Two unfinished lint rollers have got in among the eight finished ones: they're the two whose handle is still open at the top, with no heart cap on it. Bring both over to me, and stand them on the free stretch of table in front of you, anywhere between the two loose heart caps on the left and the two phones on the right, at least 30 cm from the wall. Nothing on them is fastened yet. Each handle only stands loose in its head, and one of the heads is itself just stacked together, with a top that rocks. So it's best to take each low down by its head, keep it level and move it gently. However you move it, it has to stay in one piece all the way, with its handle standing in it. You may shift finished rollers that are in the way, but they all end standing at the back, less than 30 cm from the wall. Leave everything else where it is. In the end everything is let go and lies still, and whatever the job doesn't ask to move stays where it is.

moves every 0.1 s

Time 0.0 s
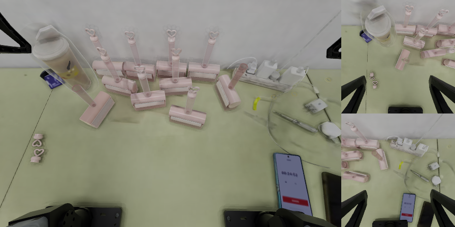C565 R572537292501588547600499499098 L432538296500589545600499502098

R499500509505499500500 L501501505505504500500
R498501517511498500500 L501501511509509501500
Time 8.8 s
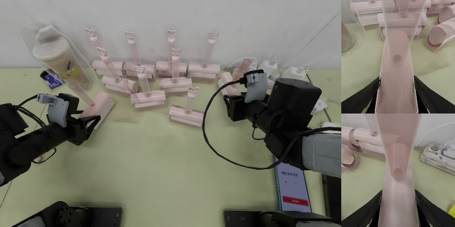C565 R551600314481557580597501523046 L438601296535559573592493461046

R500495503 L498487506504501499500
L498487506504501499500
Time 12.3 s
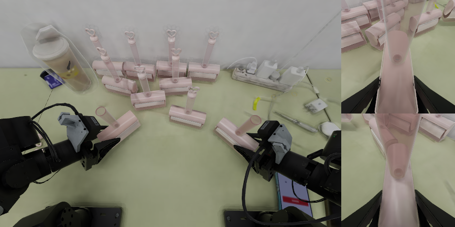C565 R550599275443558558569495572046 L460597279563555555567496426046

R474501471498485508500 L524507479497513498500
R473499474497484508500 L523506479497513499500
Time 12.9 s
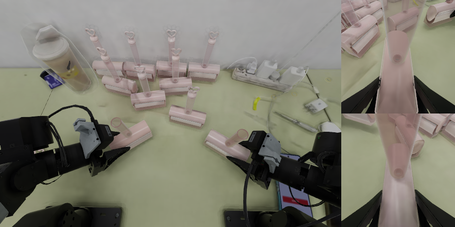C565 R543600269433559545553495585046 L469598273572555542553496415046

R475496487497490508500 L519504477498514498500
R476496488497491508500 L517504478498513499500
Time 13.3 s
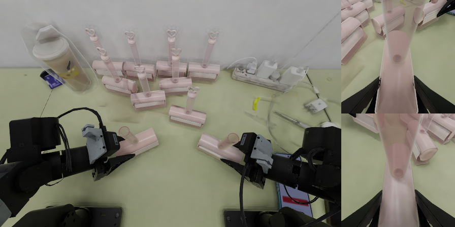C565 R538600268429559539545495589046 L472598269576556535544496410046

R482498489496494508500 L511504482498509499500
R483499489496495508500 L509505484498508499500
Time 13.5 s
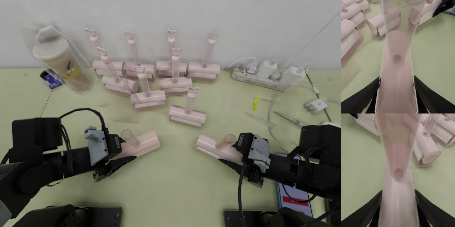C565 R537600268428559537541494591046 L474598268577555532540498408046

R484500488495496508500 L509506485498507499500
R484501488495496508500 L508507486498506498500
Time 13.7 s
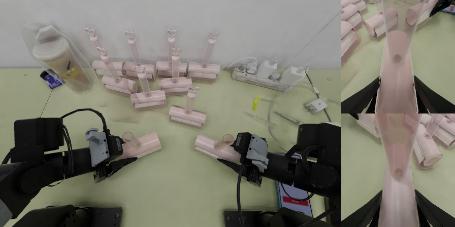C565 R536600269427559536539493592046 L475598267577555531538498407046

R485503487495496508500 L507509487498505498500
R485504486494496508500 L506511487498505498500
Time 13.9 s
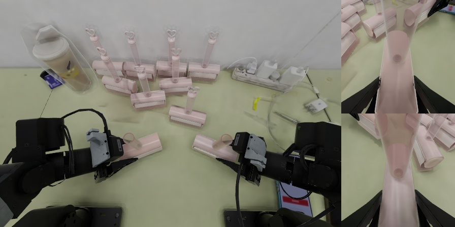C565 R535600269427558535538492592046 L475598267578555530537499407046

R486506485494497508500 L506512487498505499500
R486506485494497507500 L505512487497504499500
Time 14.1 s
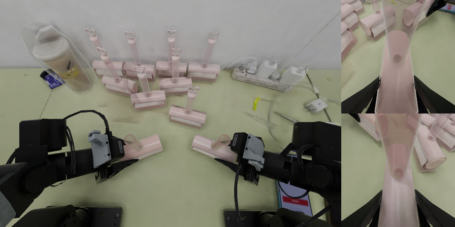C565 R534600269426558534537492593046 L475599267578555529535499406046

R487507485494497507500 L505513488497503499500
R488507484493497507500 L504513487496503498500
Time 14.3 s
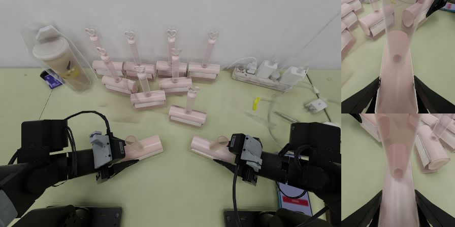C565 R533601268426558533536493593046 L475600266578555529535499406046

R489507482492498508500 L504512486495502498500
R490506482492498507500 L504509487495502498500
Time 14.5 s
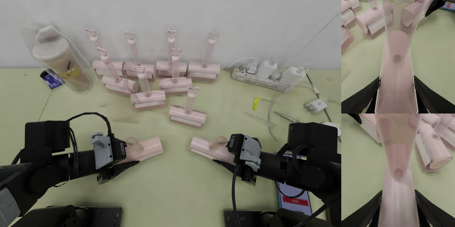C565 R533602268425558533535493593046 L476601266579555528535498406046

R490504483493498507500 L504507488496502499500
R490502484493498507500 L503506489496502499500
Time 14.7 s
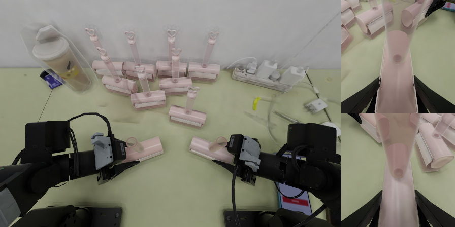C565 R533602268425558532535494593046 L476601266579555528535498406046

R490502484493498507500 L503506489496502499500
R490502484493498507500 L503506489496502499500
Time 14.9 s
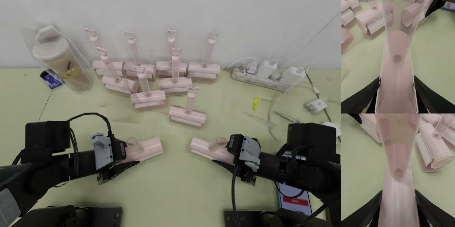C565 R533602268425558532535494593046 L476601266579555528535498406046

R490502484493499507500 L503506489496502499500
R491501486494499506500 L503506489496502499500
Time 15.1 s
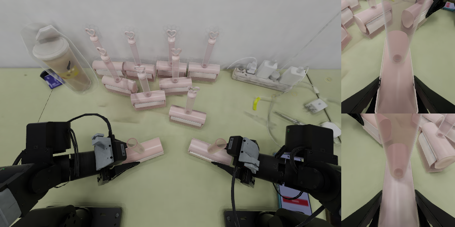C565 R532603266424557530535497594046 L476602265579556527534497406046

R494500489495499505500 L503504491497502499500
R497499494497500503500 L502502494
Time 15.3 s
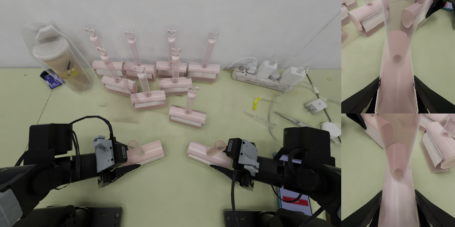C565 R531603265423556529534499594046 L476603264579556525533495406046

R498499497 L501500497
hold
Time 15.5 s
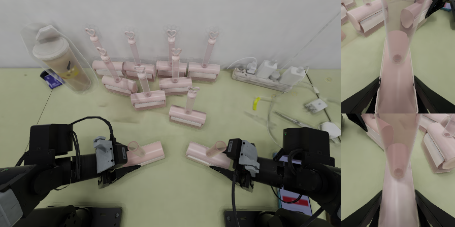C565 R531603264422556528534501594046 L476603263580556524533495406046

hold
hold
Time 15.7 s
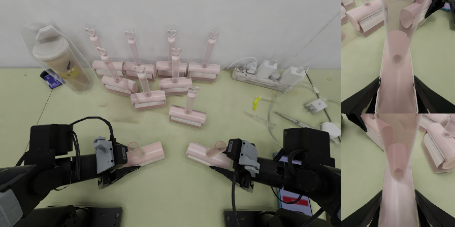C565 R531603264422555528535501594046 L477603263580555524532494406046

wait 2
R501501502502500500500 L500501502501499500500
R501502503 L499501503502499500500
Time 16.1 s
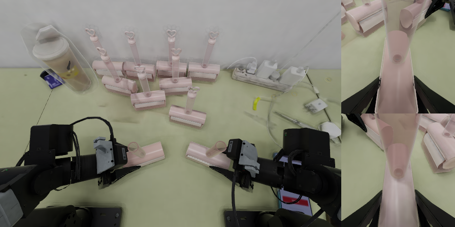C565 R530603264422555528535502594046 L477603263580555524532494406046

R501503503 L499502504503499501500
R501504504 L499501505504499501500
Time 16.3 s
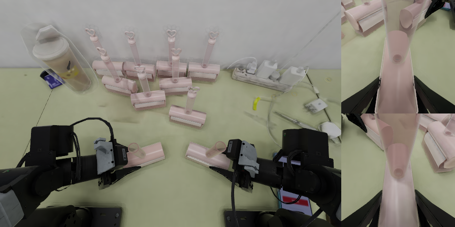C565 R530603264421555528535502594046 L477603262580555524532495406046

R501504503 L499502505504499501500
R501503501501500499500 L499503504504499501500
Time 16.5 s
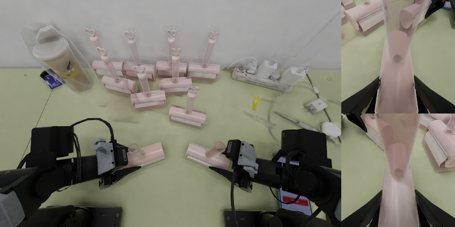C565 R530604264421555528535502594046 L477604262580555525532496405046

R501502502501500499540 L499502504503499501500
R501501502501500499540 L499502504503499501500
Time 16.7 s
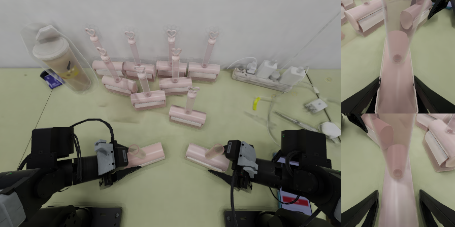C565 R530604263421555528535502594073 L477604263580555526532497405046

R501501502501500499527 L499502503
R501501502501500499505 L499502501
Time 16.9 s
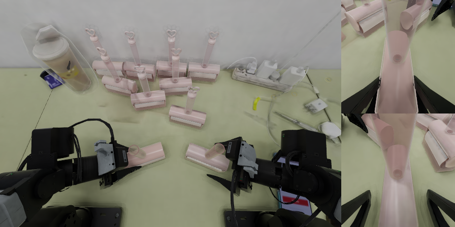C565 R530604264421555528535502594088 L477604263580554526532498405046

R502501502 L499502501500499501540
R502501502 L499503501500499502540
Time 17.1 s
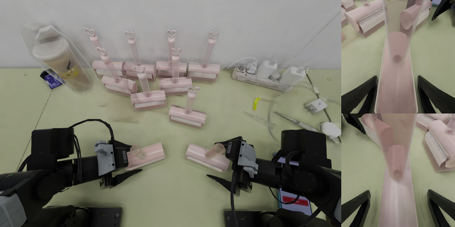C565 R530604264421555528535502594089 L477604263580554526532499405073

R502499497500498499500 L499502501499499502527
R502498491498497500500 L499502501499499502505
